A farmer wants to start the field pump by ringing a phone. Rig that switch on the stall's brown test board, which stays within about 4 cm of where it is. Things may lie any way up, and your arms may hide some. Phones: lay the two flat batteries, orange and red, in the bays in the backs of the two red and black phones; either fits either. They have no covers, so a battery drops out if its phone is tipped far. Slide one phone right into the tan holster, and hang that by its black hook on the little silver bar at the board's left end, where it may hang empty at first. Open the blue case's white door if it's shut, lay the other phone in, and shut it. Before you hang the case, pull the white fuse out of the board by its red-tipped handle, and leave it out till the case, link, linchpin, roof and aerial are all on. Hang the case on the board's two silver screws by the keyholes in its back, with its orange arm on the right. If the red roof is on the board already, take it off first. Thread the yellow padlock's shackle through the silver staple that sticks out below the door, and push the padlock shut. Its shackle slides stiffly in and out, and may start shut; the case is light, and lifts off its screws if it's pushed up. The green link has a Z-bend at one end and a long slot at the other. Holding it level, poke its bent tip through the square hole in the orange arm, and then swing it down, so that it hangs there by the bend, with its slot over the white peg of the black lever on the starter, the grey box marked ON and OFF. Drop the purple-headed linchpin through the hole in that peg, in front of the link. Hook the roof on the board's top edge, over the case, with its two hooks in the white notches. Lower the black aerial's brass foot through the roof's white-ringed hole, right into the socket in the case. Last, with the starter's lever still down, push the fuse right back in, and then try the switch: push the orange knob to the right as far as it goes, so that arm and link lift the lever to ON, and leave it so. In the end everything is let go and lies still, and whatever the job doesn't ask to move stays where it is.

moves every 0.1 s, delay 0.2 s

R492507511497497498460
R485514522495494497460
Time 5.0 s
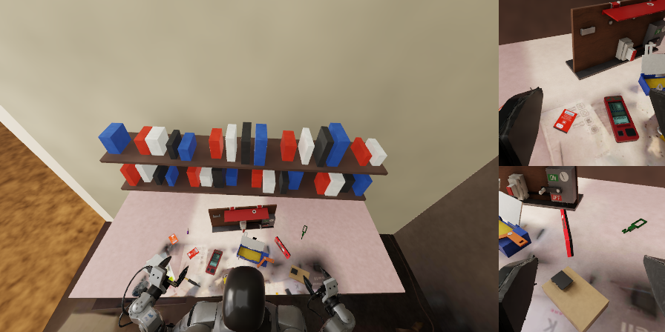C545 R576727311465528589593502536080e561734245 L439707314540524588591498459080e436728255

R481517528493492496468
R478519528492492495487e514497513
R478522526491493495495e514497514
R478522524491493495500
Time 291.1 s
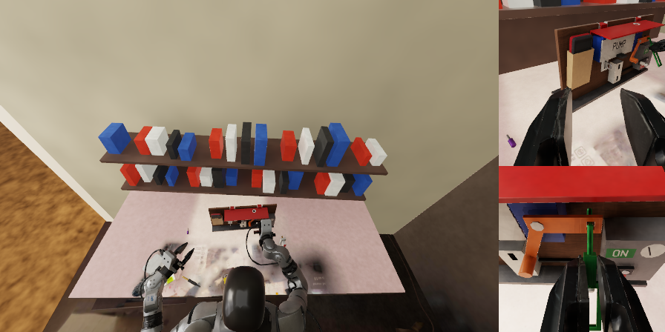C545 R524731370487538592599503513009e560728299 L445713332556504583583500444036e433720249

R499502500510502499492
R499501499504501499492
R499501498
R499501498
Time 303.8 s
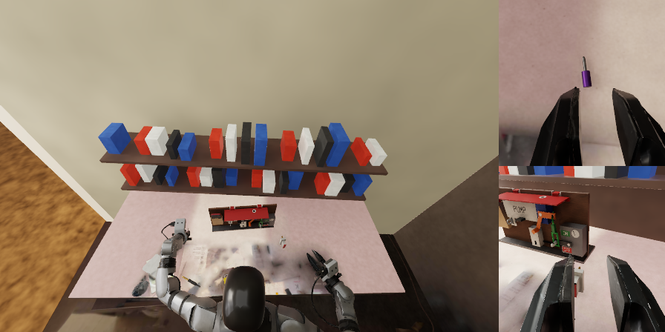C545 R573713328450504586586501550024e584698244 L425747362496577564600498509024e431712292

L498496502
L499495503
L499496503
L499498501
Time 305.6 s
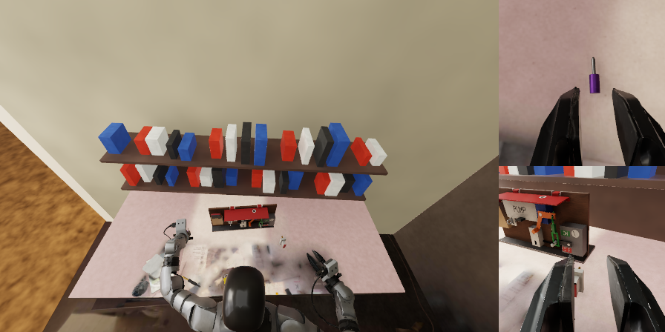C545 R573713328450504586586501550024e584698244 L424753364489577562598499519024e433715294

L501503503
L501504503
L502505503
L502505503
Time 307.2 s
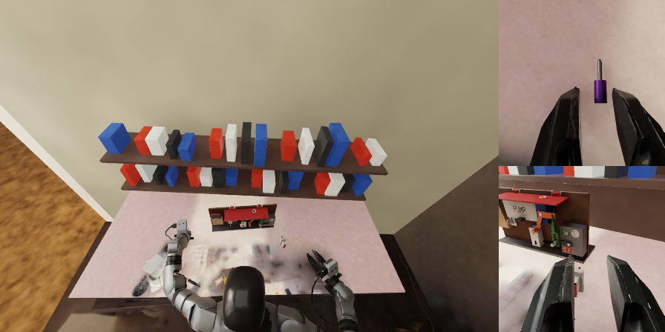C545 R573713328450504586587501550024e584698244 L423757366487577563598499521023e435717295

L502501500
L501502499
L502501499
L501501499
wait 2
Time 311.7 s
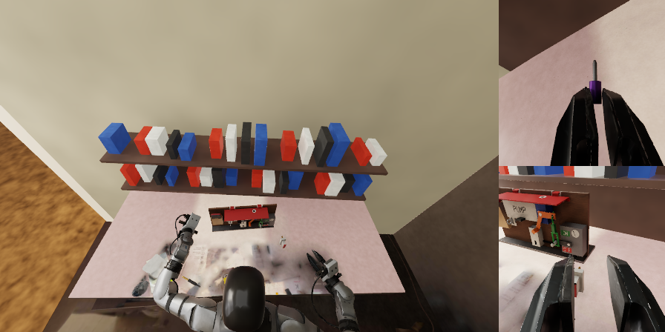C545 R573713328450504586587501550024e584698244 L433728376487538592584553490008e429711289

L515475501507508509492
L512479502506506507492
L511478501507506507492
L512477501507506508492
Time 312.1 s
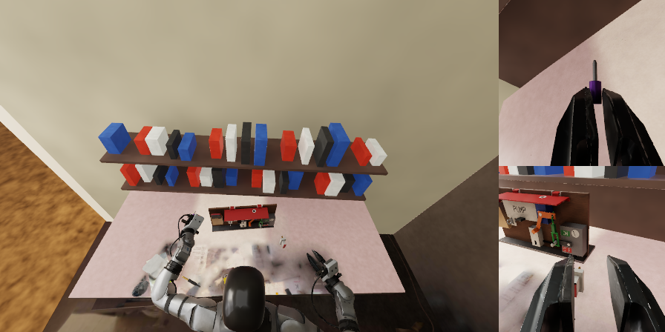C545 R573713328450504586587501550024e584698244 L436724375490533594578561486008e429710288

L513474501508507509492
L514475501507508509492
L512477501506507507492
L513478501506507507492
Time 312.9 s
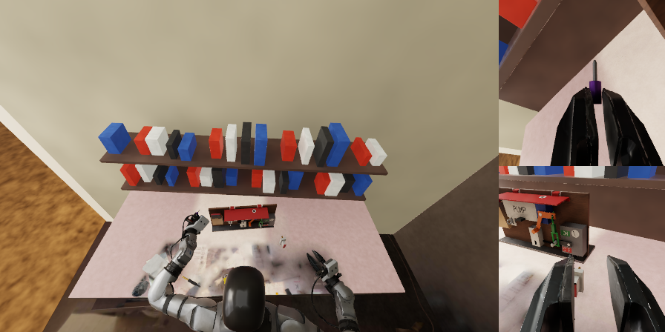C545 R573713328450504586587501550024e584698244 L442717374496526597565574483008e428706287

L516480499505507507492
L516481498504507507492
L518482497504507508492
L518483497504507508492
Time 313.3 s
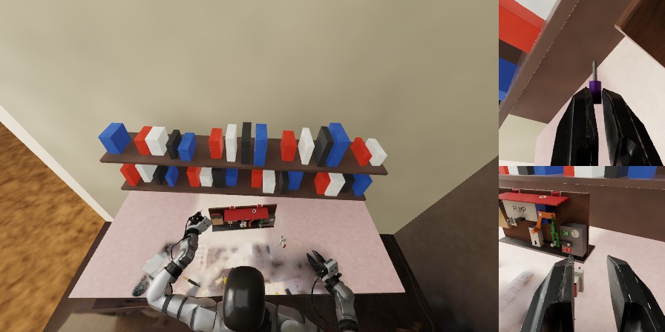C545 R573713328450504586587501550024e584698244 L446714373501523597558579481008e427704287

L517483497504507508492
L517483497504507508492
L517484497504507508492
L518485496504508508492
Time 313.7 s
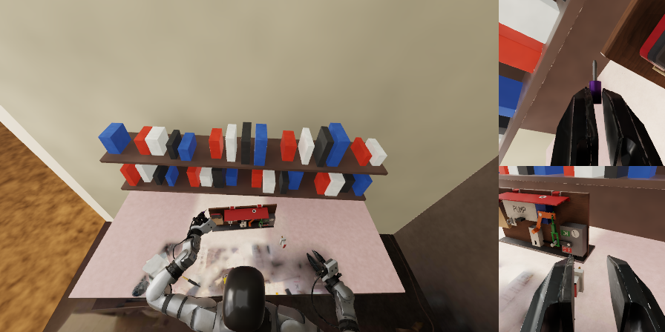C545 R573713328450504586587501550024e584698244 L452711371505522598550584479008e427703287

L518485496503507508492
L519484496503507508492
L513487498503505506492
L513491497502506506492
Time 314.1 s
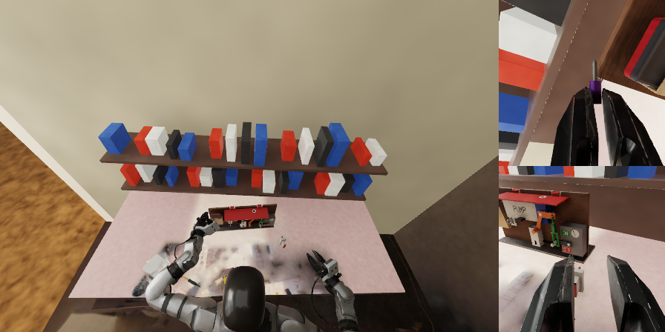C545 R573713328450504586587501550024e584698244 L458708370511520597540589477008e427701287

L515489497503506507492
L518487496503507508492
L519488496503507508492
L518490495502508507492
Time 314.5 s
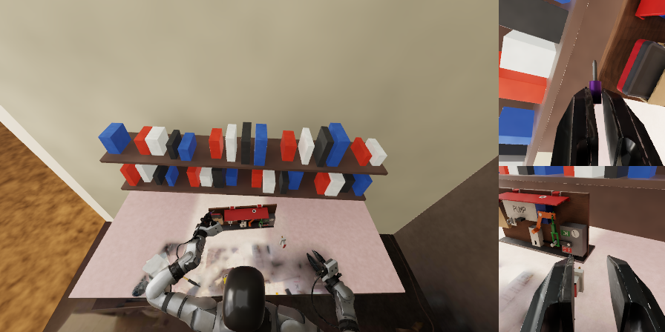C545 R573713328450504586587501550024e584698244 L461707368514521597533591475008e428700288

L518491496502508507492
L519493495501508508492
L521492496501508508492
L520495495501507508492
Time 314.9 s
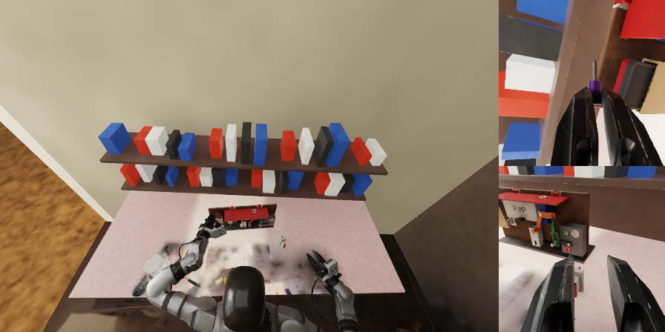C545 R573713328450504586587501550024e584698244 L466706367519523595524593473008e428699289

L518495495501507507492
L518496495501507507492
L519495496500508507492
L520496496500508508492
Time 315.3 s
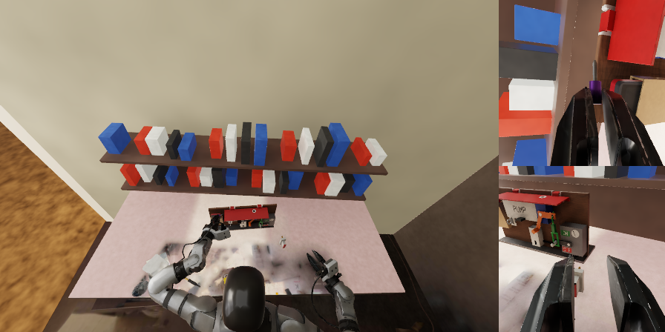C545 R573713328450504586587501550024e584698244 L472706365524526594514595471008e429699292

L519497495500508508492
L518497495501507507492
L517498496500507507492
L518498496500508508492
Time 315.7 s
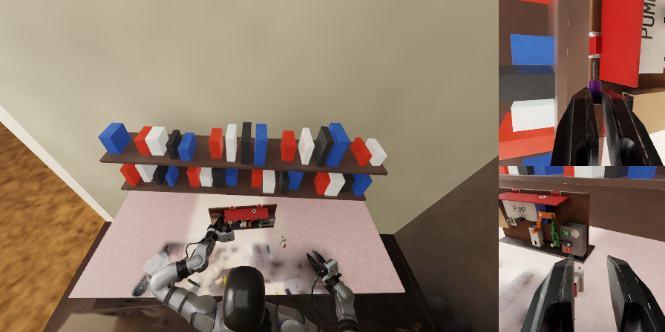C545 R573713328450504586587501550024e584698244 L479707362530530591502595468008e430698294

L518500496500508509492
L519500495500508509492
L515499496500507507492
L514500496500506507492
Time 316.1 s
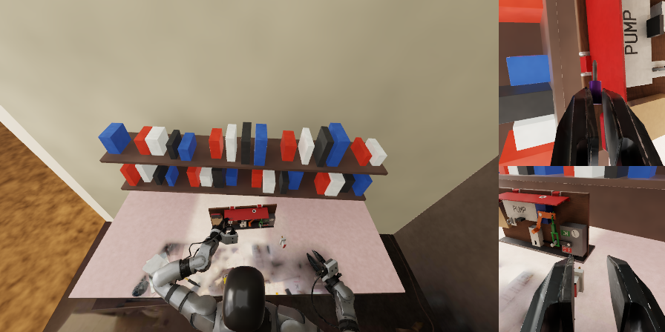C545 R573713328450504586587501550024e584698244 L483708361533534588493594466008e432697297

L515501496500507508492
L517501496500508509492
L517503496499508509492
L513501497500506507492
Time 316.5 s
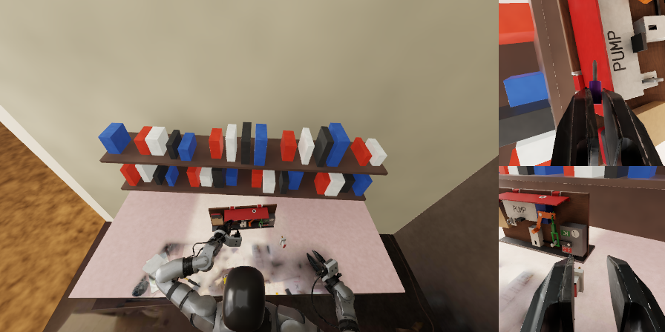C545 R573713328450504586587501550024e584698244 L488710359536539585483592465008e433697299

L512501498500506507492
L513501498500507508492
L516502498500508510492
L514503498500507510492
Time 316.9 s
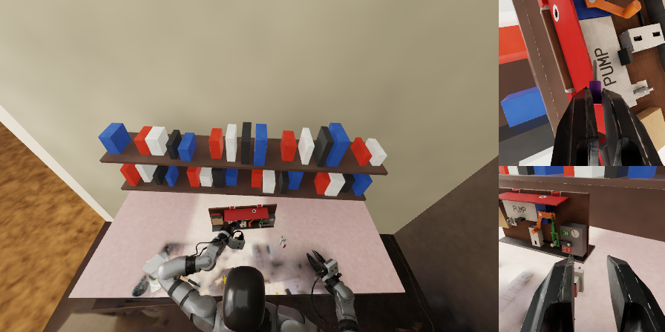C545 R573713328450504586587501550024e584698244 L492712358538545581472589464008e435696302

L513504499499507511492
L513505499499507512492
L514505500500508512492
L511503500500506509492
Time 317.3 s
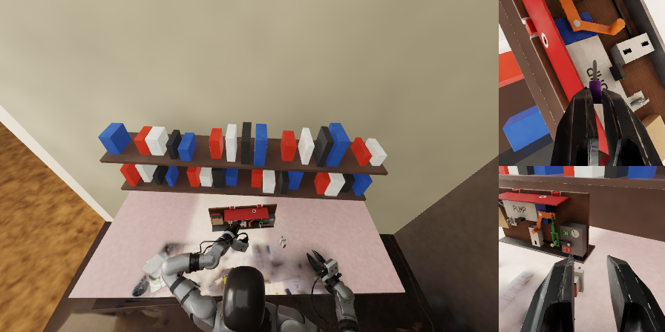C545 R573713328450504586587501550024e584698244 L498716356539552576457583464008e438695305

L510504501500506510492
L512504501501507512492
L513506501501508514492
L509502502501506509492
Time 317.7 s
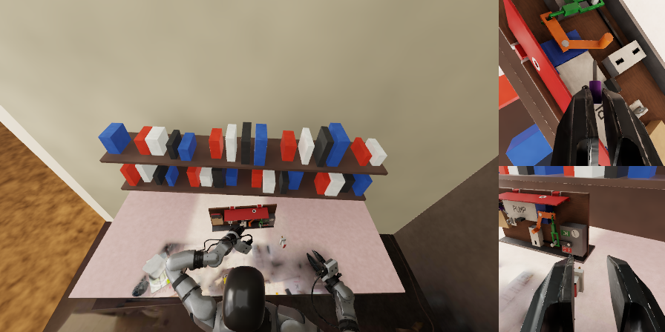C545 R573713328450504586587501550024e584698244 L501719356538558573447578466008e441694308

L509502503502506510492
L511502503502507512492
L513503503502508514492
L510503505503507513492e512500508
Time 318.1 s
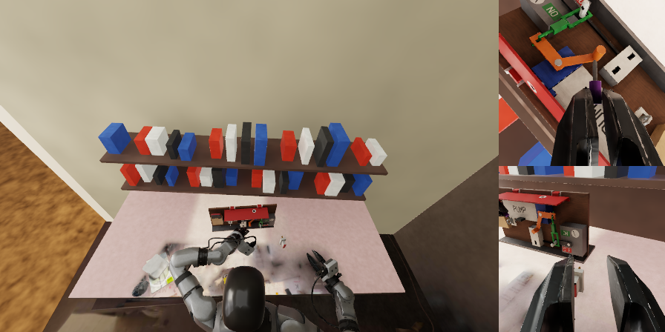C545 R573713328450504586587501550024e584698244 L505722356535563569434569471008e445693311

L509503506503506512492e511500508
L509500506504506511492
L508500505503506511492
L505497504503504507492
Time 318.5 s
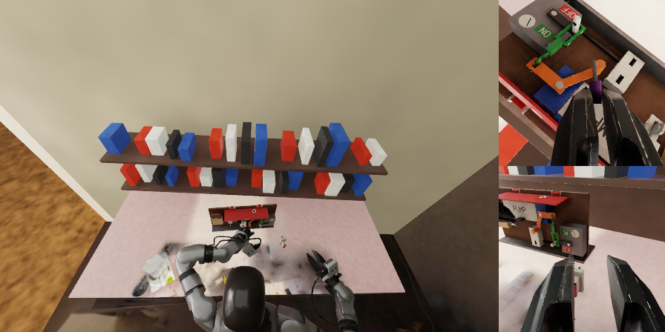C545 R573713328450504586587501550024e584698244 L508725357531567568424560476008e449693313

L505497504503504506492
L506496504504504507492
L507496505504505508492
L506497505504504507492
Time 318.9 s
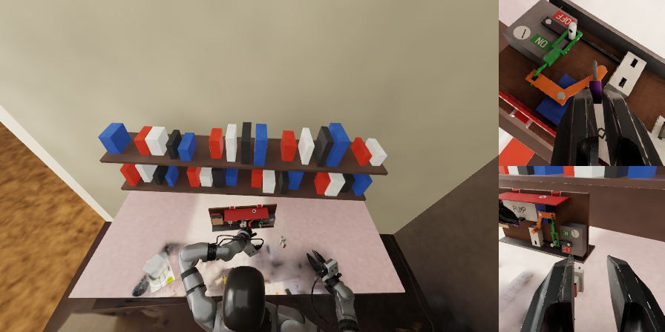C545 R573713328450504586587501550024e584698244 L510727357528568567418554480008e452692315

L505497505503504507492
L506496504503504506492
L505495504503503505492
L505495503504503505492
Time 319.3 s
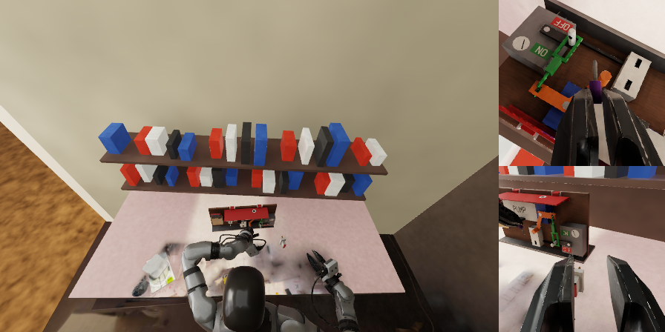C545 R573713328450504586587501550024e584698244 L511728358526569567414548484008e454691316

L505494504504503506492
L505494504504504506492
L505494504504504506492
L505495504504504505492
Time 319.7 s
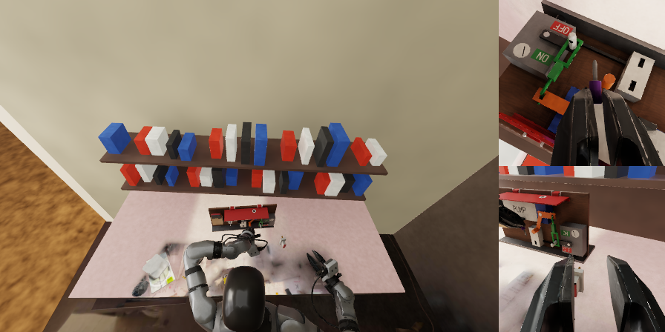C545 R573713328450504586587501550024e584698244 L513729359524570568410543488008e457691317

L506495504504504505492
L505495504504503506492
L506494504504503506492
L504494504503503505492
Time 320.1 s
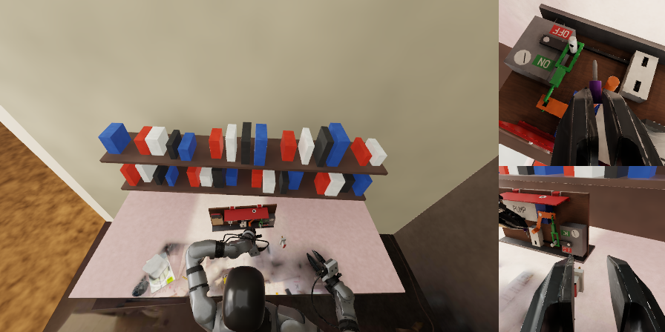C545 R573713328450504586587501550024e584698244 L514730359523570568408538492008e458690317

L502493504503502503492
L502493503503501502492
L502492502503501501492
L502492502
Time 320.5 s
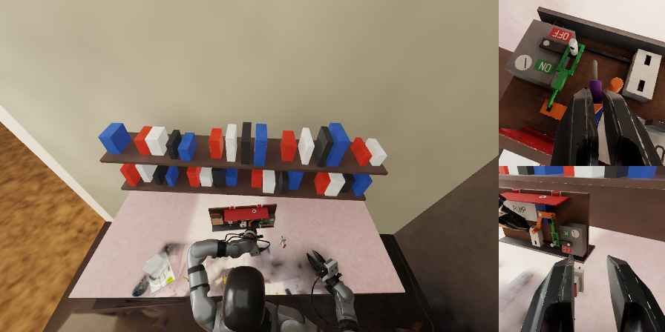C545 R573713328450504586587501550024e584698244 L515731359521570568407535493008e460690318

L501492503
L501493502
L501495501
L501497501
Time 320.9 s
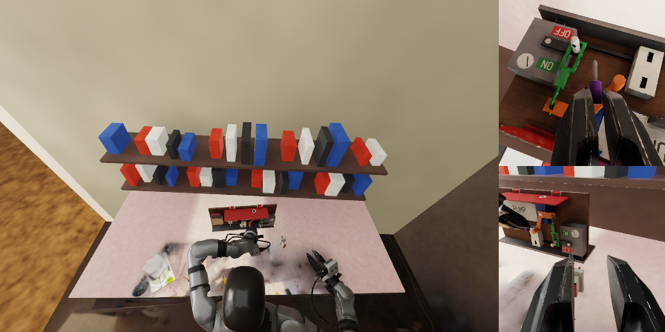C545 R573713328450504586587501550024e584698244 L515730360521569569406534494008e460690318

hold
L505501502502503505492
L510504504503506511492
L510506504503507512492
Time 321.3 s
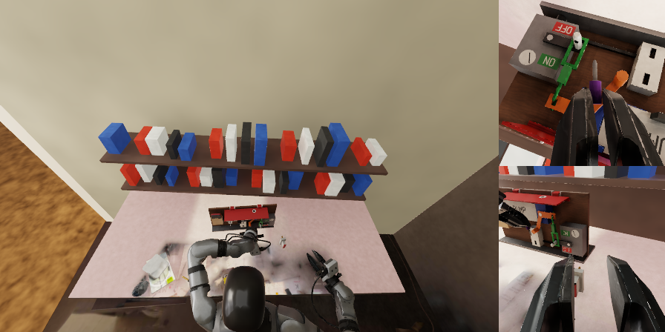C545 R573713328450504586587501550024e584698244 L516729360521568570406534495008e461689318

L507508505503506513492
L507507505503505512492
L508507504504506512492
L504506504503504509492
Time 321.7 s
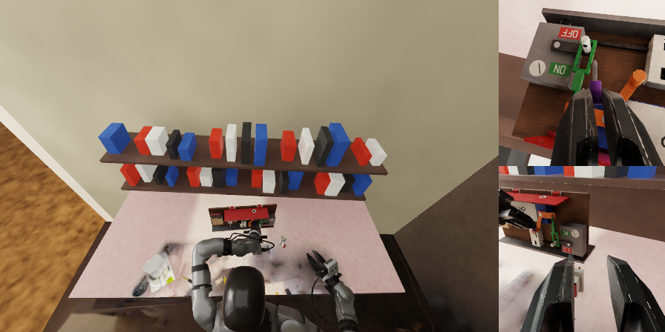C545 R573713328450504586587501550024e584698244 L521730361518567572402520506008e466688318

L503506504502503508492
L504505504502503508492
L505505504502504508492
L504505504502504508492
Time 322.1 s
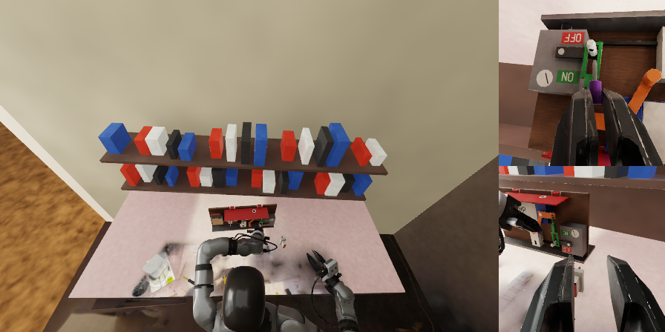C545 R573713328450504586587501550024e584698244 L523731362515566574401510512009e471687319

L503505504502503507492
L501504505502502505492
L499503506
L499503506
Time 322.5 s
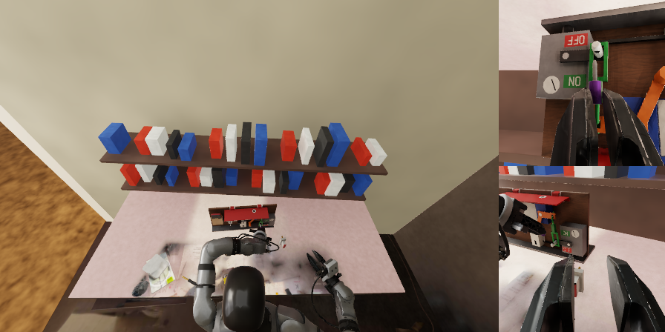C545 R573713328450504586587501550024e584698244 L525732363514565575401503516009e474687319

L499503505
L499504505
L498504505
L499505505
